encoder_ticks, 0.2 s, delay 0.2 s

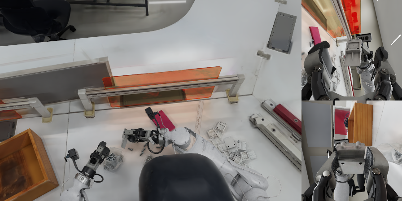R joints -40 -68 29 -78 33 1 29, 477 121 242, 28 95 -16, 11 -20 -97, 45. L joints 96 -97 -114 -106 1 -9 -58, 431 229 244, 85 -53 4, -10 -10 99, 71. Camera 59 38 1257, 50 -3 -87, -10 -99 -2
1598,1271,2375,1164,2420,2064,2376,45,3143,943,748,843,2059,1951,1391,71

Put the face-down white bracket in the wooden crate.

1569,1175,2391,1272,2428,1958,2336,0,3144,944,750,843,2058,1951,1393,70
